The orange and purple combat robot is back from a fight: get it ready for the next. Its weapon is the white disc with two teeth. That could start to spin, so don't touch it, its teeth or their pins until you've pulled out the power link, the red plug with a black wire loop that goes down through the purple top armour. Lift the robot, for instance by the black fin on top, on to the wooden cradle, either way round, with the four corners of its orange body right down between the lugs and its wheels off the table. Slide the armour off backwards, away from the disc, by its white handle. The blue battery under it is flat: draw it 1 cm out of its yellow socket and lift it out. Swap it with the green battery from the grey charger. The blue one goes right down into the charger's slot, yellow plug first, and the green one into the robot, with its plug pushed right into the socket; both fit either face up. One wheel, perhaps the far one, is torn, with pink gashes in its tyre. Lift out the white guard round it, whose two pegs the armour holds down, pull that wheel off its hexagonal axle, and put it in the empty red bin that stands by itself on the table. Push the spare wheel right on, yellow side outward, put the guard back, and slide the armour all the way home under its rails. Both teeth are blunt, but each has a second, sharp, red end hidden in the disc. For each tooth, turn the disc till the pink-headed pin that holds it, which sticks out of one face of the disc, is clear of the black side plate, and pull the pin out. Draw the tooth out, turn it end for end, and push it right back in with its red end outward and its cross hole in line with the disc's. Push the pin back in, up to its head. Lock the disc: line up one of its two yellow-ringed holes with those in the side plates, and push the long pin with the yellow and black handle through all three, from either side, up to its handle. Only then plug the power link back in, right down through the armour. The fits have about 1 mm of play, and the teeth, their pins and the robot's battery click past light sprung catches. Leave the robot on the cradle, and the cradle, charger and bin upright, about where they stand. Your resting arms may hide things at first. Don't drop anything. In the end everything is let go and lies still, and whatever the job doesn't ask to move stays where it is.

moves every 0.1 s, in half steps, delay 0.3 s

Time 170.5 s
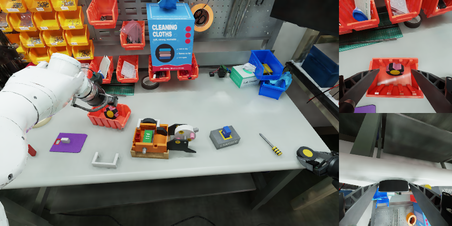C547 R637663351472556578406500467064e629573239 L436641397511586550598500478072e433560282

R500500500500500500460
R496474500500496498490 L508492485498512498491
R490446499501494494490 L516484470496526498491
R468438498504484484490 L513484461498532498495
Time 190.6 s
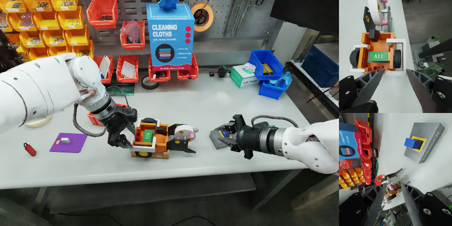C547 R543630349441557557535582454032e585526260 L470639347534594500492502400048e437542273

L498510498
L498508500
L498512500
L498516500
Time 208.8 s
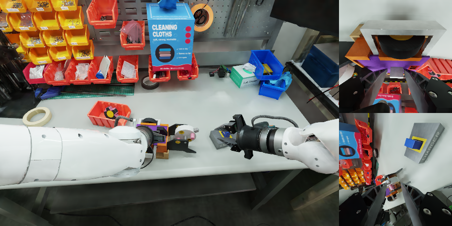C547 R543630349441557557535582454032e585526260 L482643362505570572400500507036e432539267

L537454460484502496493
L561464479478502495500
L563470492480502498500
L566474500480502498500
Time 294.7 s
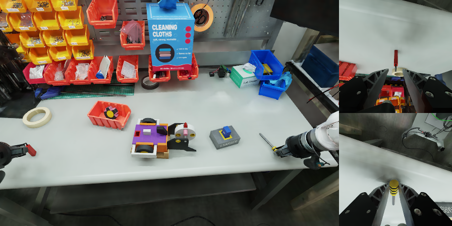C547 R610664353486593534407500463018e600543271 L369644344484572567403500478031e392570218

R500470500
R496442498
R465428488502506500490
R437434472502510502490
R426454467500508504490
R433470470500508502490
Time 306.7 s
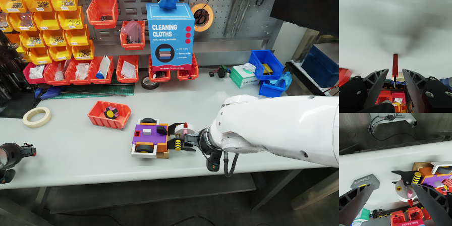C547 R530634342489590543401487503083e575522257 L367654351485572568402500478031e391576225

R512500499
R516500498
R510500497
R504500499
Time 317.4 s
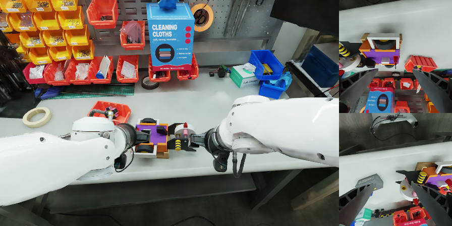C547 R534634341489590543401487503083e579523256 L471625349502573568400499504082e414541250

hold
hold
hold
hold
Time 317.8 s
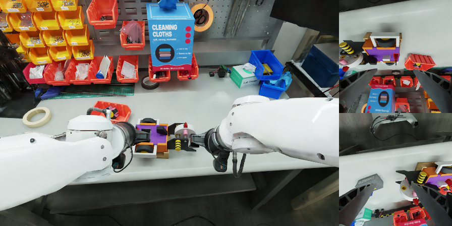C547 R534634341489590543401487503083e579523256 L471624348502573569400499504082e414540248

hold
hold
hold
hold
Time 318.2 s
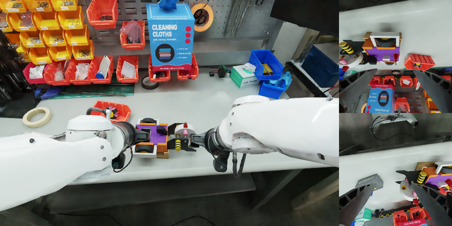C547 R534634341489590543401487503083e579523256 L471623348502573569400499504082e413540248

hold
hold
hold
hold
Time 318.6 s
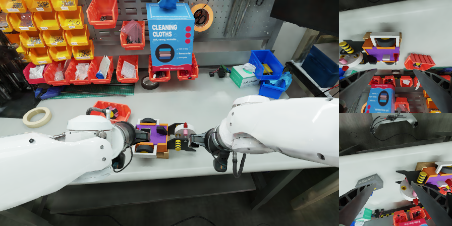C547 R534634341489590543401487503083e579523256 L471623348502573569400499504082e413540248

hold
hold
hold
hold
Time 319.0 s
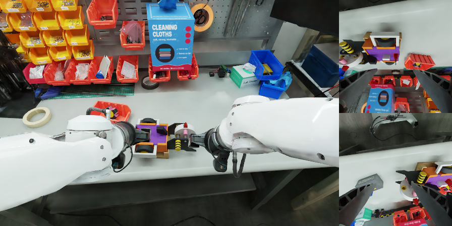C547 R534634341489590543401487503083e579523256 L471623348502573569400499504082e413540248

done
